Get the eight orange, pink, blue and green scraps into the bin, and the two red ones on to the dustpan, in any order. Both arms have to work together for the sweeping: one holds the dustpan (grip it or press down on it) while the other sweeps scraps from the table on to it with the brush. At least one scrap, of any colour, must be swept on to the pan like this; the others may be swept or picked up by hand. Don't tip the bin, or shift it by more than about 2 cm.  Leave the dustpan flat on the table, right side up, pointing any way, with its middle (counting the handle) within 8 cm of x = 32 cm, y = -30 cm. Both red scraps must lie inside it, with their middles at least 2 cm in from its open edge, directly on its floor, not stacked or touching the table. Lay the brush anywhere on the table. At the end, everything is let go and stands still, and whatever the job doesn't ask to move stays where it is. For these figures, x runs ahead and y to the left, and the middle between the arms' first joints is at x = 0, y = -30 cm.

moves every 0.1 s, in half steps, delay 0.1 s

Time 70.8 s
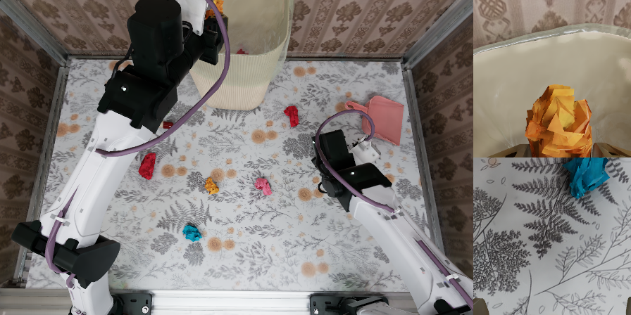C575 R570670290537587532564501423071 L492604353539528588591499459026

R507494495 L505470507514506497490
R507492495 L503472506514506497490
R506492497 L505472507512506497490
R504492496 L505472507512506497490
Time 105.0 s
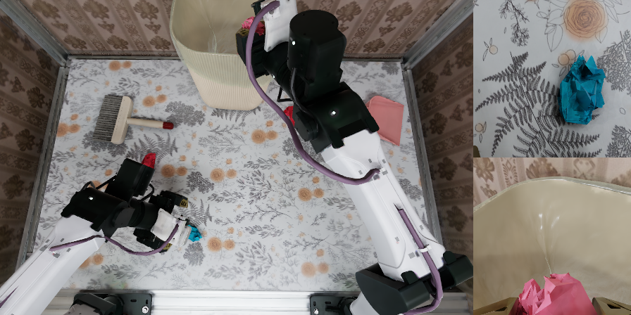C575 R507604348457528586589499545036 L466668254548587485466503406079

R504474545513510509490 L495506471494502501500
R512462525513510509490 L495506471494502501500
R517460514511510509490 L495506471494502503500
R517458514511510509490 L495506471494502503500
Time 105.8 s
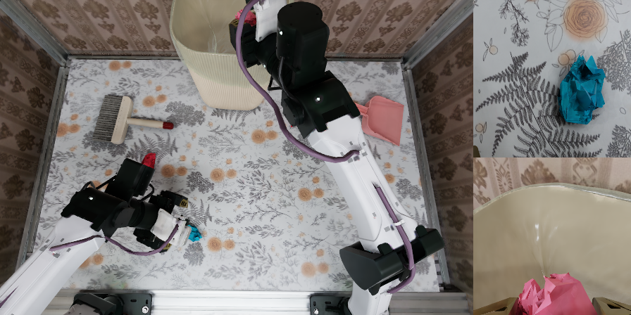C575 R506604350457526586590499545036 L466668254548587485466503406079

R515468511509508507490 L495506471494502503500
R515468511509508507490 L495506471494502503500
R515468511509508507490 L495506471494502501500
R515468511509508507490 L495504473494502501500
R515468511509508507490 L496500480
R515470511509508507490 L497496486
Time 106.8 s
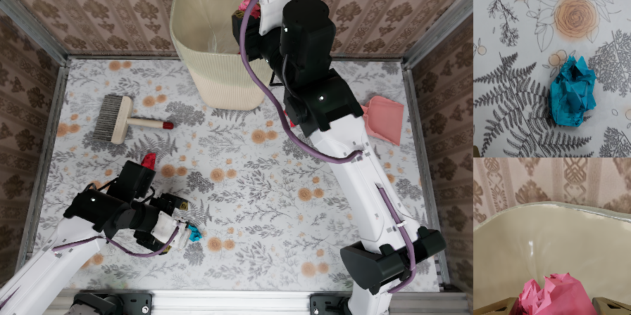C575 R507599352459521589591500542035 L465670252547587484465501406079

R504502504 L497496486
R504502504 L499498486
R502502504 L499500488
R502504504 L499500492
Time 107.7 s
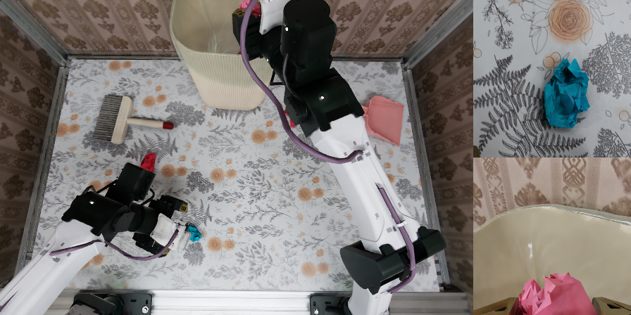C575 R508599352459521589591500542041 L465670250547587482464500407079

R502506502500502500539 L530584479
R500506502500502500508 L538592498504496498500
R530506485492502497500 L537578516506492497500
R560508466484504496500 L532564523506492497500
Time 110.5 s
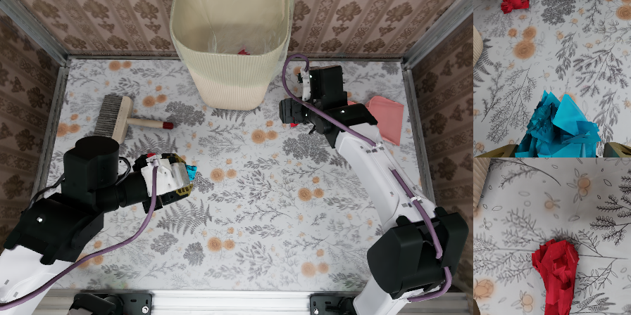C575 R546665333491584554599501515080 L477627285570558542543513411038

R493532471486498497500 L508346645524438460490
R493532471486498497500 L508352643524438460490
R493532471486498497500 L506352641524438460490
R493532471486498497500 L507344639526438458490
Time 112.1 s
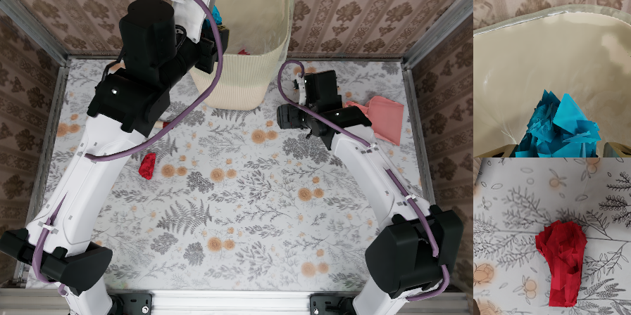C575 R545668330492586550599500515080 L492607350544533583588501453038

R502500496 L495444534525490486490
R502500496 L495448532523492486490
R502500496 L495460532519492488490
R502500496 L495464532519492488490
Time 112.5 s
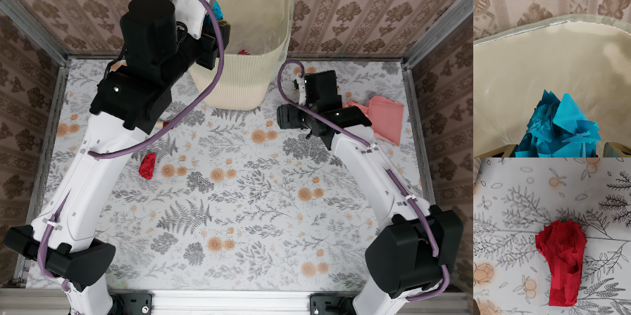C575 R545669330492586550599500515080 L492604350544531584588501453038

R502500496 L495464530519492488490
L495464530519492488490
L495464530519492488490
L495464530519492488490
L495466530517492488490
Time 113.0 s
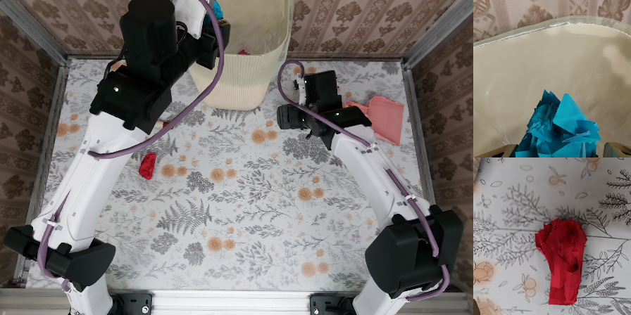C575 R545669330492587549599500515080 L492604350544530585589501453038

L497470528517492490490
L497472526515492491490
L497472526515494491490
L497474526515494491490
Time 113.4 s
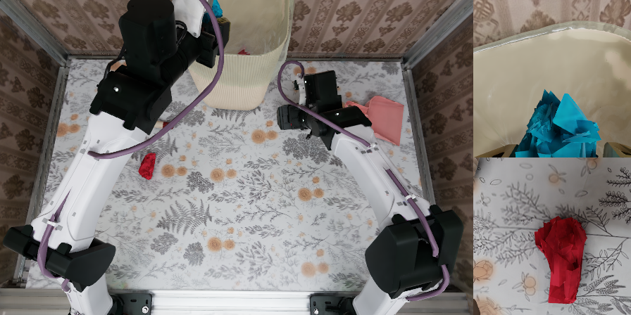C575 R545669330492587549599500515080 L492603351544529585589501454038

L497474526515494491490
L497474526515494491490
L497474526515494491490
L497474526515494491490
L499474526515494491490
L500476522513496491490
L499476514511496493490
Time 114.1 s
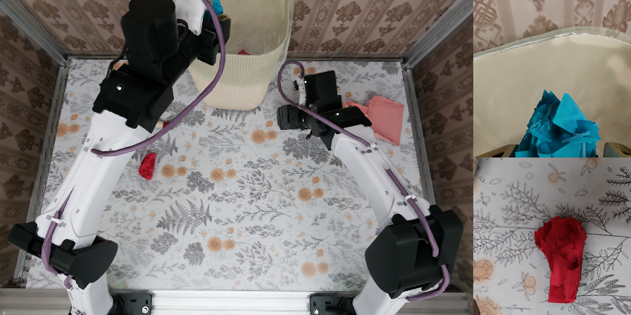C575 R545669330492587549599500515080 L492603353543527586589501455038

L499474508511498493490
L499472508511498495490
L499474508511498495490
L499474506511498495490
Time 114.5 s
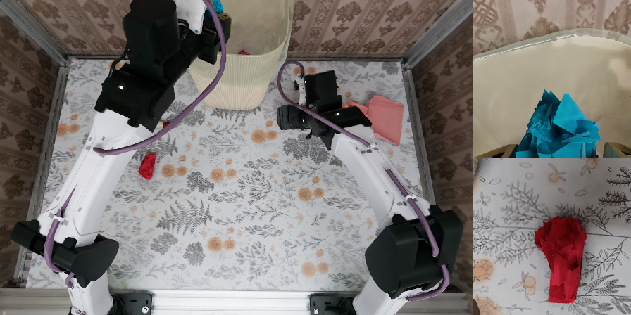C575 R545669330492587549599500515080 L492603353543526586590500455038

L499478506511498495490
L499478506511498495490
L497480506509498495490
L497482506506498497490
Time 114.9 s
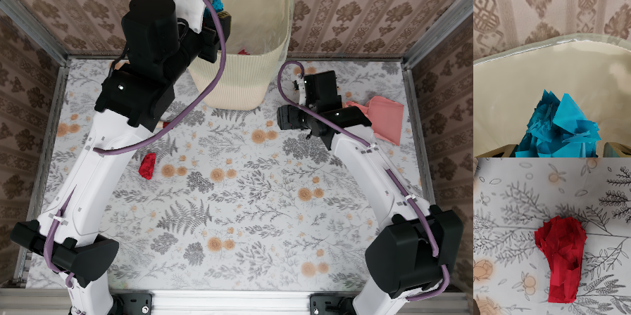C575 R545669330492587549599500515080 L492602353543525587590500456038

L497484506506498497490
L499484506506498497490
R499528514 L497484506506498497540
R497558528 L497484506506498497540
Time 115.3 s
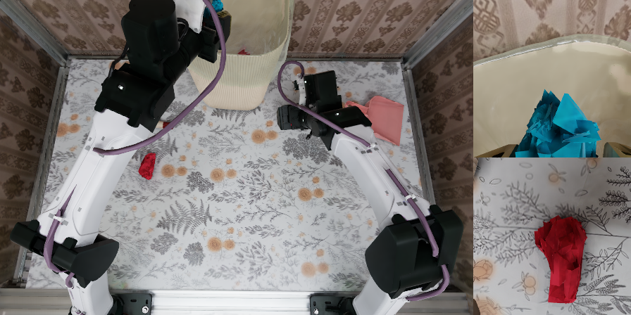C575 R545669330492587549599500515080 L492602353543525587590500456042

R496586542 L497484506506498497537
R493608550 L499484506506498497505
R493586548 L466476495499488492500
R493552550512500503500 L437470482491476485500
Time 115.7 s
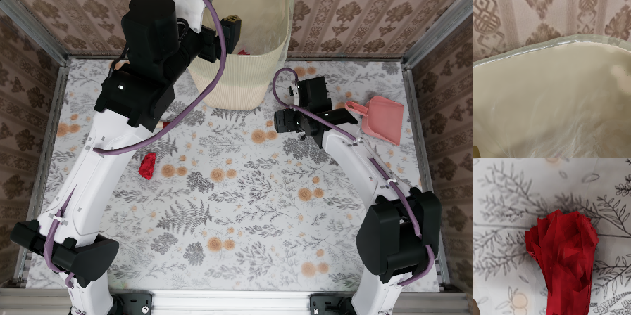C575 R545685331494590543599500515080 L492602353542525587590500456079

R493520548516500504500 L405462469482462480500
R494512542516500504500 L374450454474450475500
R497522532510498501460 L355438444473442471500
R497526526508500501460 L347444437471438471500
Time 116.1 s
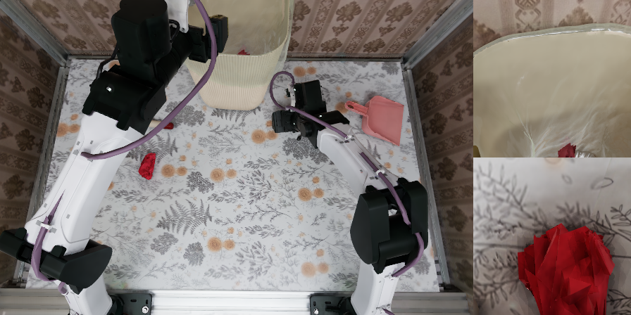C575 R544687335492588548599500515051 L477600350525533591597485479079

R500526520506500501460 L354478436467436471500
R500526516504498500460 L359510438463438472500
R501526512502498500466 L373544441461438472477
R501526510500498500466 L385566443461438472477
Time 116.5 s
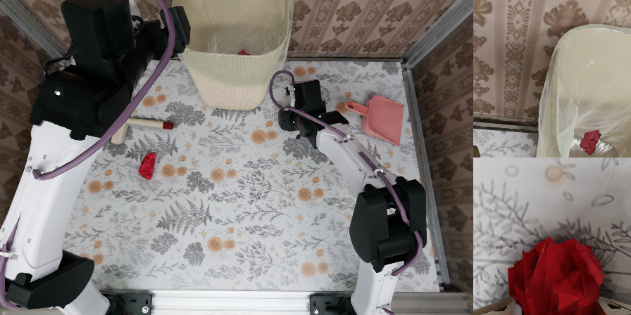C575 R544687336492587549599500515036 L460603344504547588595471511063

R507492507500500500466 L403588446463436472487
R512458505 L416602450463436472500
R532420503500504500490 L424606454463436472500
R550380501502510500490 L428608459463436472500
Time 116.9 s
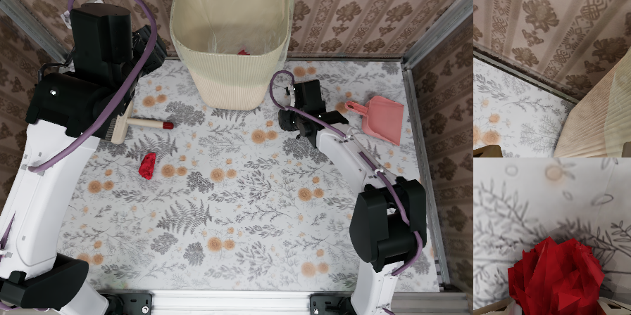C575 R545687335493588547599500515036 L451615340490561578585464539056

R580356504506516501490 L427626465460434474500
R598340507510520501490 L431646467454434475500
R618358505510522501490 L435652466452436475500
R627386498508522501490 L437638464454436475500
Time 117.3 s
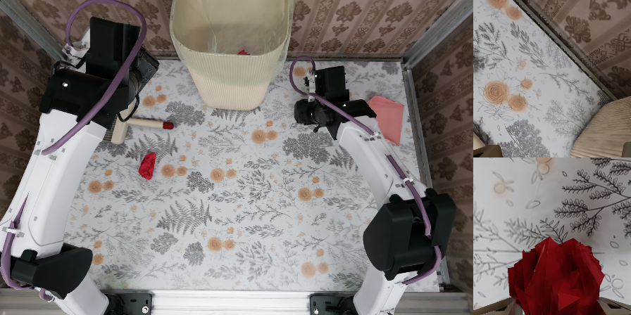C575 R558670336498588548600500505036 L444634337479577561563463568056

R634418491504520500490 L438626460458436476500
R632432491504518500490 L444622458458438474500
R631438497506516501490 L450626455456442474500
R629438500510516501490 L458628454456444474500
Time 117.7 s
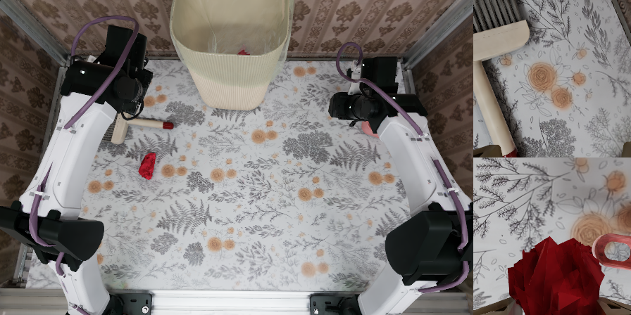C575 R585665333507589545599498488036 L435654336474589538532471590056

R628448502512516501490 L468612455464458478500
R626460502512514501490 L480594456469470485500
R620478504512512503490 L488556459477482490500
R618492509512512503490 L492540463480490494500
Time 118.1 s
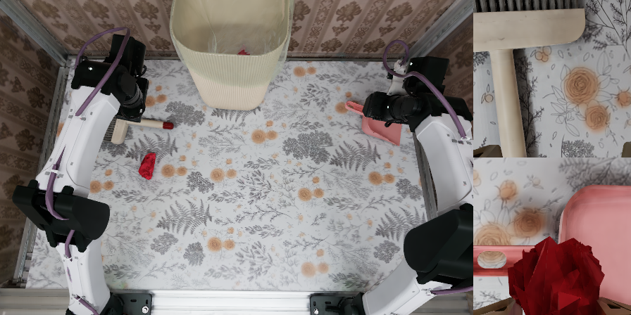C575 R605664331513589544597498477036 L433664335476593529517475595056

R585512514510506503490 L491538465480494498500
R556532524510500501490 L489536465480496500500
R521528528510496501490 L487532467480498500500
R505520529510494503490 L489532467480498500500
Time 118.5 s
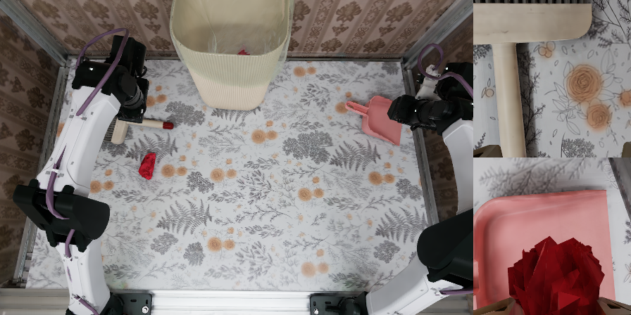C575 R617666329516588544595498470035 L433664335477593528515475596056

R495510526508492503490 L489532467482498500500
R496510524508492503490 L487532467482498500500
R496510522506492503490 L487530467482498500500
R496510522506494503490 L487526467482498500500
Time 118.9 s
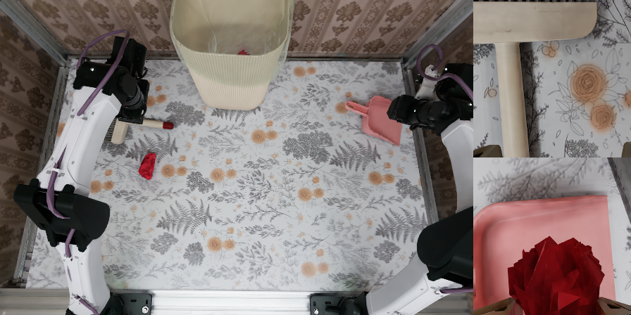C575 R617666330516588545596498471035 L433666334477594527515476596056

R496512522506494503490 L489524469482498500500
R496512522506494503490 L489524469482498500500
R496510522506494503490 L489522471484498500500
R496510522506494503490 L489522473484498500500
R496510522506494503490 L489522473484498500500
R496510522506494503490 L489522473484498500500
R496510522506494503490 L489522473484498500500
R496508520506494503490 L489522473484498500500
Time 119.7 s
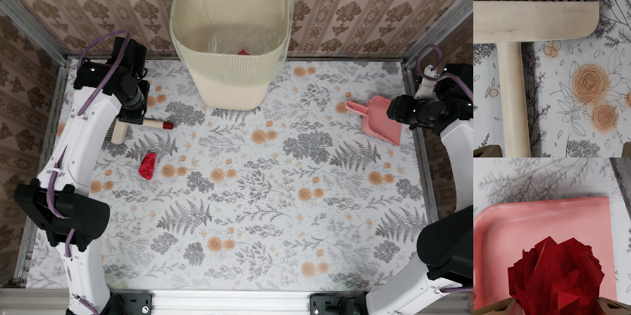C575 R617668330515588546596498472035 L433666334477594526515477596056

R496498516506496503490 L489520473486498501500
R499490512506498501490 L492514477488500501500
R501488508 L496508483492500501500
R501488508 L497508486492500501500
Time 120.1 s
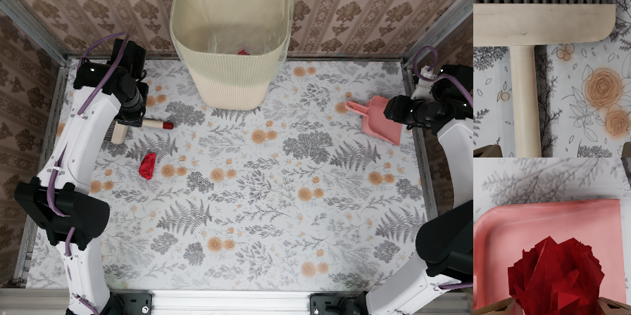C575 R616669332513588546596500473035 L432667332477595523514480597056

R501488506 L497508488494500501500
R501490506 L499506490
R501490506 L499504492
R501490506 L499504492
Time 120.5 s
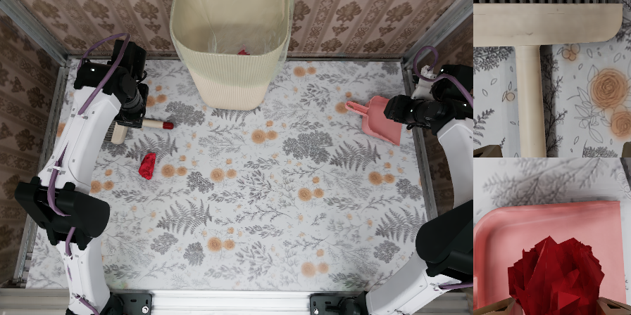C575 R617669332514587547596500473035 L432668332476595521514482597055

R501490506 L499504492
R501490506 L499504492
R501490506 L499504492
R500510500 L495538489488502501494
R498530496 L489570489478502502494
R497552492502498500490 L485600490476502502500
R497560490 L481610492480502502500
R502546500 L484578496490504501500
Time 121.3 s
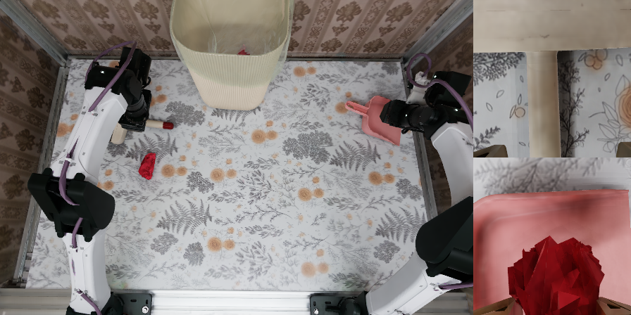C575 R616676330513588546596500473035 L429682330475596510513493599051

R503538506 L491552507
R503534506 L498534516504506498500
R502536500 L501530514504506498500
R502528498 L501530508
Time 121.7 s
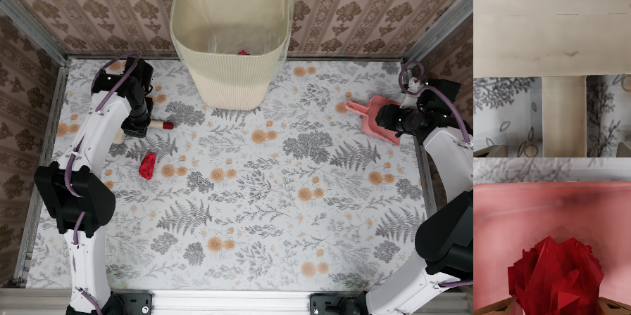C575 R616681331513587548596500474035 L428687330475596509513494599051

R500518496 L499532506
R500512496500500500514 L499526506502504500481
R501510494498500500513 L500526502500504500481
R499510494498500500512 L499524506502504500490
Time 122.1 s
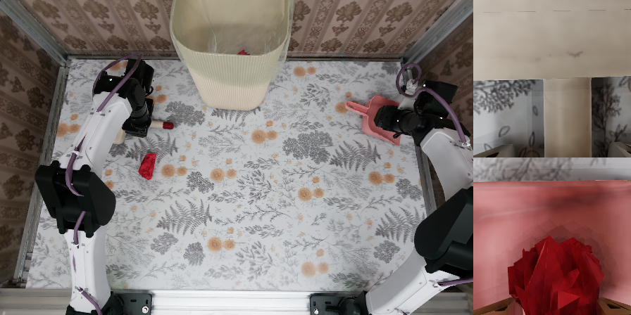C575 R616682332514586549596500474047 L428688329475597508513495599033

R501510494 L501520512504504498500
R501510494 L501520510
R499510492 L501520508
R499510492 L501520508502504500491
R499510492 L501520508502504500491
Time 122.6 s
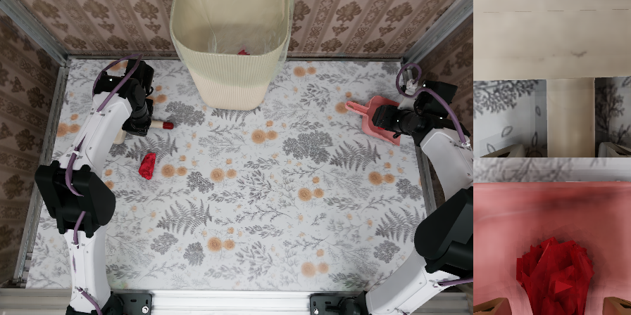C575 R616682332514586549596500474047 L428688329475597508513495599029

R499510492 L501520508504504498495
R499510492 L501520508
R501508494 L501520508
R501506494 L501520508
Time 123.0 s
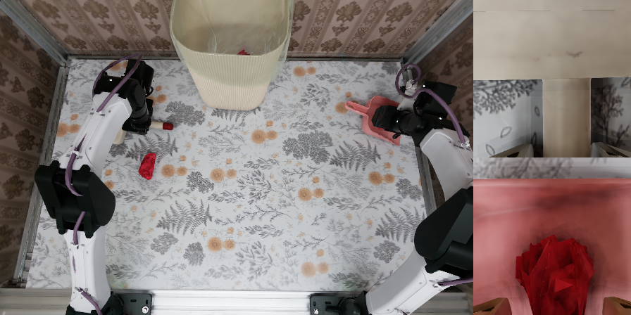C575 R616682331514586549596500474047 L428688329475597508513495599024

R497472488 L501520508502502500476
R494436483498502500500 L501520508502502500476
R484412482508526501500 L501520508502502500481
R475386486518548502500 L501520506502502500481
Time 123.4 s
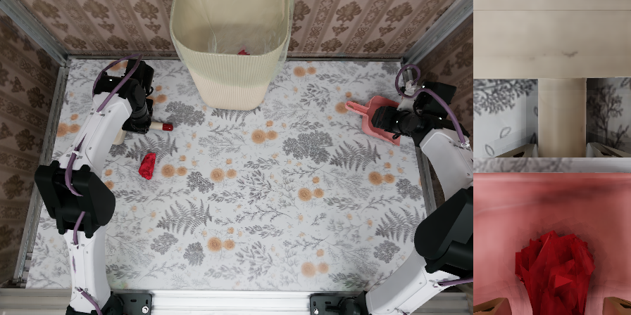C575 R616683330513588547596500472047 L428688329475596508513495599020

R468372495530570499509 L501520508502502500481
R460380498532582499509 L499520506
R460408502534590499505 L501520506
R466428503534594499500 L501520506
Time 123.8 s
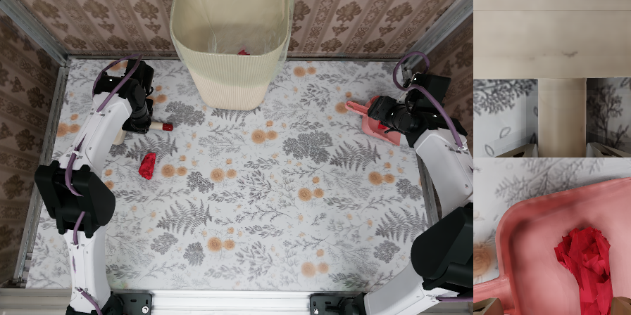C575 R605669332529581551581507442055 L428688329475596508513495599020

R470436501536598498500 L501520506
R471436505538600498500 L499520506
R473440507539602496500 L499520506
R473460505534602497500 L501520506
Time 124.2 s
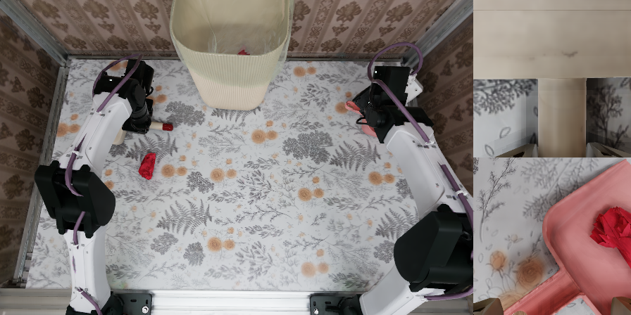C575 R595661338548572550552522418055 L428688329475596508513495599020

R473490491526602497500 L501520506
R472504479520600496500 L499520506
R485518468515584493500 L499520506
R496526457507566491500 L501520506
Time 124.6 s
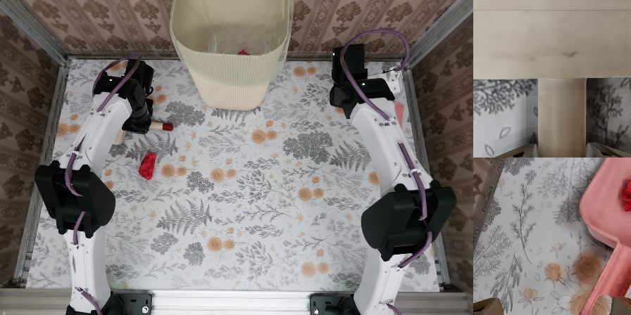C575 R585663343562569538515537408055 L428688329475596508513495599020

R515518447499546488500 L501520506
R522502456495530487500 L501520506
R526486462495520487500 L499520506
R523480472495514487500 L499520506
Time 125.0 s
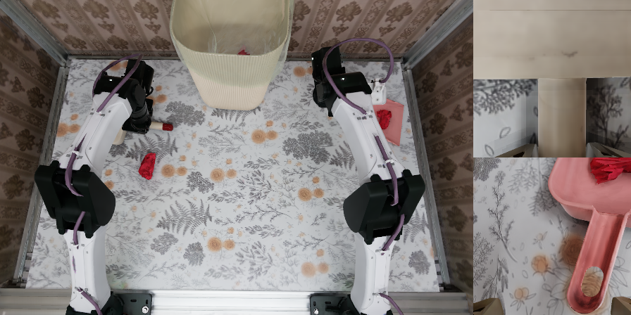C575 R585666340566569531504538407055 L428688329475596508513495599020

R520482476495510487500 L499520506
R520484478493508485500 L501520506
R520486478493508485500 L501520506
R518486478493506487500 L501520506
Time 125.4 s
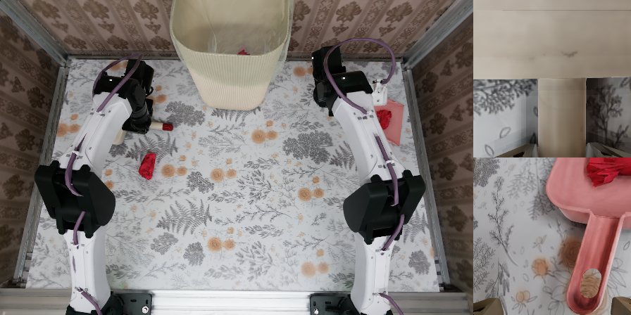C575 R585666340566569531503538408055 L428688329475596508513495599020

R518488478493506487500 L501520506
R518488478493506487500 L501520506
R518488478491506487500 L501520506
R518488478491506487500 L499520506
R518488478493506487500 L501520506
R518488478493506487500 L499520506
R518488478493506487500 L501520506
R518488478493506487500 L501520506
R518488478493506487500 L499520506
R516490479491506489500 L501520506
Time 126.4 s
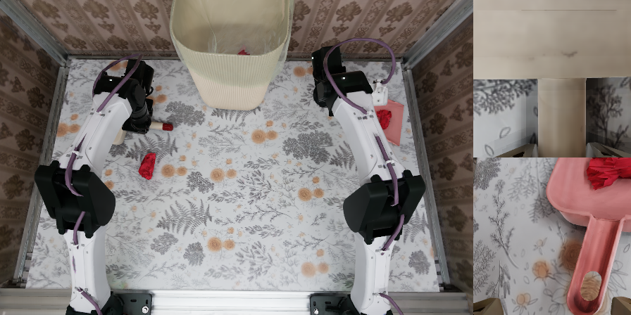C575 R586665340568567530503538408055 L428688329475596508513495599020

R512492481493504491500 L499520506
R507494489495502493500 L501520506
R505494494 L501520506
R505494494 L501520506
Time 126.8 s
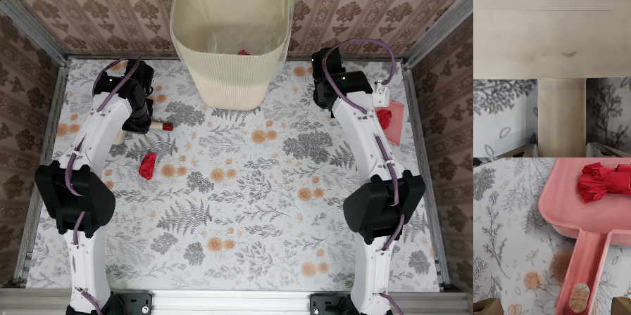C575 R587665338570566527503536407055 L428688329475596508513495599020

R502496496 L501520506
R502496496 L499520506
R502496496 L499520506
R504530496492500499500 L498484498500510500490
R506562499486500501500 L497450488498516502490
R520590504484500500500 L494424481487546505490
R533610507484500500500 L488398475479574508490
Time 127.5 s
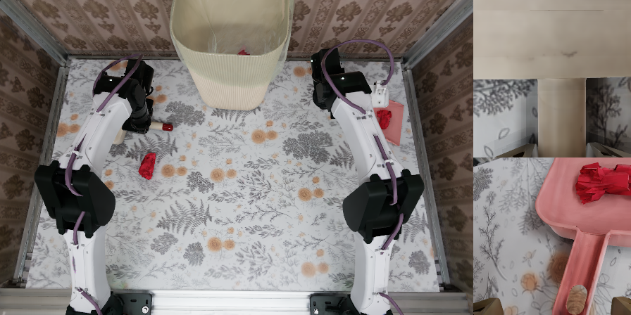C575 R587670337571566524503532405055 L428688329475596508518496598020

R539590512490500501500 L485378470471596511490
R537566516 L483364472471606513490
R520544518 L479358472474610516490
R507536515502496504500 L473366465474612518490
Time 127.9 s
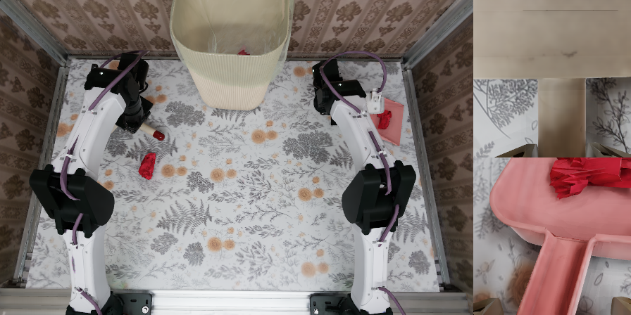C575 R593680338572567520501528404055 L426678325474597504564514575020

R499538512502496504485 L467366463476614520490
R499540510500496504485 L463360468482614522490
R503532492486496499486 L459360468484614525490
R505524474475498492494 L457366466481614528490
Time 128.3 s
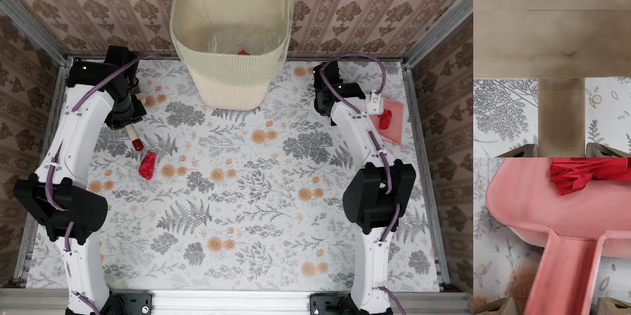C575 R593683338572567520502527404037 L423665322472596507592525530020

R510518461465498485500 L455374466479614528490
R514506455462498478500 L453382463477612530490
R519498452458496476500 L448386457473610530490
R523496452456494474500 L446388455473610530490
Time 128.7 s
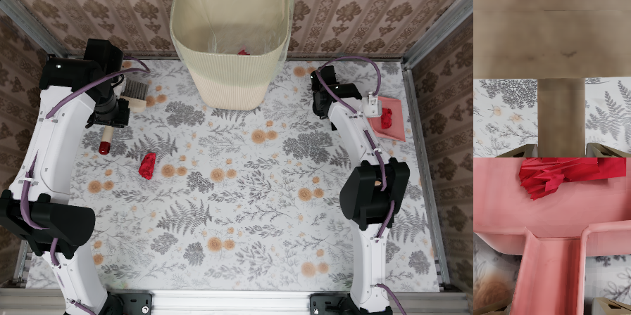C575 R596685333577563511503514401036 L419656319468594510593533483020

R516496463466494481500 L443396450469610529490
R508498475475496488500 L439404444465610529490
R503498488485496492494 L437426442459610528490
R501500494488496495494 L436446439455610528490
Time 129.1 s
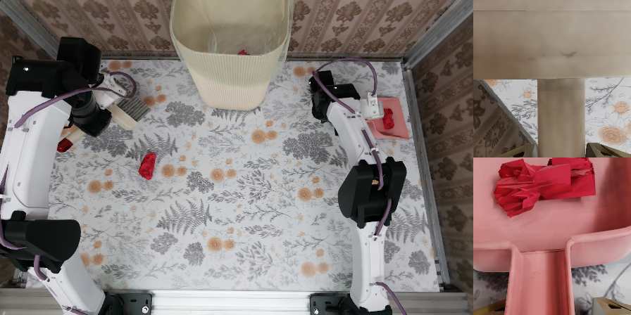C575 R597684329581559505504503400033 L410649313465593509568532434020

R499502494490496495488 L440468440448612523490
R498502496492498497491 L443480450444612519490
R498504496492498497474 L451498463448608513490
R498502496492498497475 L457514468455604512490
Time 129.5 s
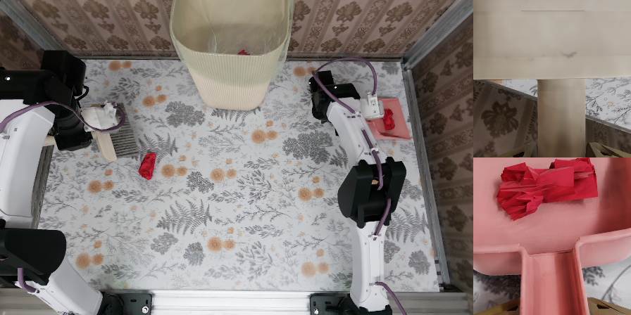C575 R598684329581558505504502400025 L402653304461592498525508403020

R494484483493492491476 L472516479471580509490
R489466473494486483490 L482506496489556507490
R474454459496470480490 L489478511507534507490
R459444462502458482490 L491460513514520505490
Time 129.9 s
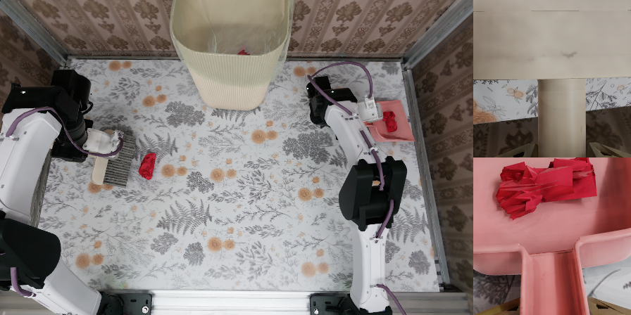C575 R597684321586551506512493401025 L399663300460591493493489401020

R448440473511446491490 L491448509516512506490
R442438494518438498490 L492446503514508505490
R443436509524436502490 L492448499512506505490
R440438516526434505490 L492450497512506505490
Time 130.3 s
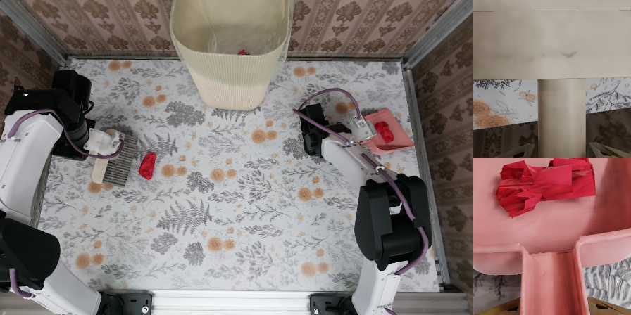C575 R591681310583549525535487407025 L399663302460592495491491401020

R434446520525432508490 L492450497512504505490
R428452517523430508490 L492450497512504505490
R424454517523430510490 L492450495510504505490
R420450516523428510490 L492450495510504505490
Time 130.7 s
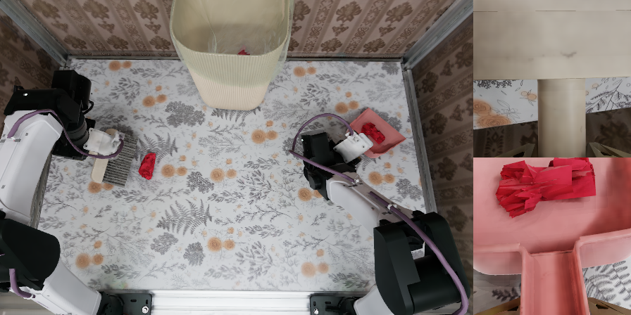C575 R584680303571551548562487422025 L399663302460592496490491401020

R418448514523428512490 L492450495510504505490
R416446512523428512490 L492450495510504505490
R413446510525426512490 L492450495510504505490
R409446509525426512490 L492454495510504505490
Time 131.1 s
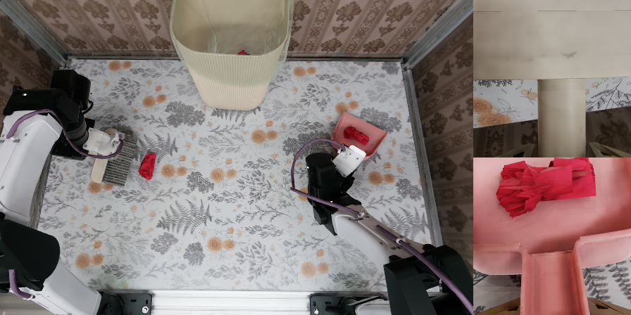C575 R576681296549554568585489448025 L399660302459591498489494401020

R405446509523424512490 L494466495508502505490
R401442508525424514490 L496484496
R397440508525422514490 L498500496
R395440506525422514490 L500504496
